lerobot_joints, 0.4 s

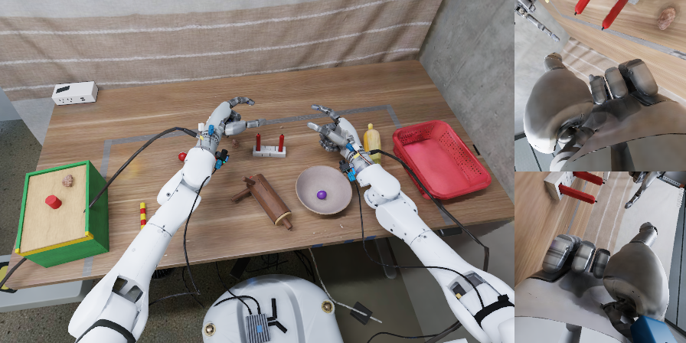R joints -49 -31 -21 -78 35 15 2, 651 -177 164, 42 91 6, -86 37 35, 95, tips -63 -111 233, -62 -224 231, -20 -142 134, 1 -143 131, 21 -149 124. L joints 27 27 44 -79 -8 3 6, 685 -23 182, 16 -88 -45, 97 23 -10, 69, tips -73 127 220, -74 209 220, -32 149 122, -11 150 120, 9 157 113. Camera 68 86 850, 53 -10 -84, -18 -98 0
{"right_j1.pos": -49.0, "right_j2.pos": -30.8, "right_j3.pos": -20.7, "right_j4.pos": -77.8, "right_j5.pos": 35.5, "right_j6.pos": 14.9, "right_j7.pos": 1.6, "right_grip.pos": 100, "right_thumb_x.pos": -62.8, "right_thumb_y.pos": -110.9, "right_thumb_z.pos": 232.8, "right_index_x.pos": -61.6, "right_index_y.pos": -224.5, "right_index_z.pos": 231.1, "right_middle_x.pos": -20.0, "right_middle_y.pos": -142.5, "right_middle_z.pos": 134.4, "right_ring_x.pos": 1.1, "right_ring_y.pos": -142.9, "right_ring_z.pos": 131.0, "right_little_x.pos": 20.7, "right_little_y.pos": -148.9, "right_little_z.pos": 123.7, "left_j1.pos": 26.6, "left_j2.pos": 26.7, "left_j3.pos": 43.7, "left_j4.pos": -79.1, "left_j5.pos": -8.0, "left_j6.pos": 2.7, "left_j7.pos": 5.8, "left_grip.pos": 73, "left_thumb_x.pos": -73.2, "left_thumb_y.pos": 126.6, "left_thumb_z.pos": 220.3, "left_index_x.pos": -74.3, "left_index_y.pos": 208.9, "left_index_z.pos": 220.0, "left_middle_x.pos": -31.7, "left_middle_y.pos": 149.0, "left_middle_z.pos": 122.4, "left_ring_x.pos": -10.6, "left_ring_y.pos": 150.4, "left_ring_z.pos": 119.7, "left_little_x.pos": 9.1, "left_little_y.pos": 156.5, "left_little_z.pos": 112.6}

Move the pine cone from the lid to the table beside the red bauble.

{"right_j1.pos": -49.0, "right_j2.pos": -30.8, "right_j3.pos": -20.7, "right_j4.pos": -77.8, "right_j5.pos": 35.5, "right_j6.pos": 14.9, "right_j7.pos": 1.6, "right_grip.pos": 100, "right_thumb_x.pos": -62.8, "right_thumb_y.pos": -110.9, "right_thumb_z.pos": 232.8, "right_index_x.pos": -61.6, "right_index_y.pos": -224.5, "right_index_z.pos": 231.1, "right_middle_x.pos": -20.0, "right_middle_y.pos": -142.5, "right_middle_z.pos": 134.4, "right_ring_x.pos": 1.1, "right_ring_y.pos": -142.9, "right_ring_z.pos": 131.0, "right_little_x.pos": 20.7, "right_little_y.pos": -148.9, "right_little_z.pos": 123.7, "left_j1.pos": 26.2, "left_j2.pos": 28.8, "left_j3.pos": 41.9, "left_j4.pos": -86.8, "left_j5.pos": -9.2, "left_j6.pos": 8.8, "left_j7.pos": 4.8, "left_grip.pos": 76, "left_thumb_x.pos": -72.9, "left_thumb_y.pos": 127.4, "left_thumb_z.pos": 220.3, "left_index_x.pos": -74.2, "left_index_y.pos": 208.7, "left_index_z.pos": 220.1, "left_middle_x.pos": -31.7, "left_middle_y.pos": 149.0, "left_middle_z.pos": 122.4, "left_ring_x.pos": -10.6, "left_ring_y.pos": 150.4, "left_ring_z.pos": 119.7, "left_little_x.pos": 9.1, "left_little_y.pos": 156.5, "left_little_z.pos": 112.5}
